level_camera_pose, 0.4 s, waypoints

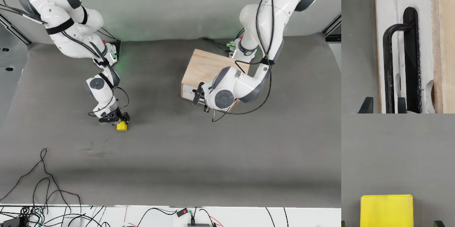R -364 991 295, 1 95 -30, -100 0 -5, 83. L 183 867 398, 2 91 42, 35 -40 85, 23. Camera 1040, -4 94 34, 100 4 0
R409748324501595470400500495083 L546717349502591542535460585023

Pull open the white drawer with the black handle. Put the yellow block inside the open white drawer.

R410750322501595470400499495083 L546721352500592539534463586024
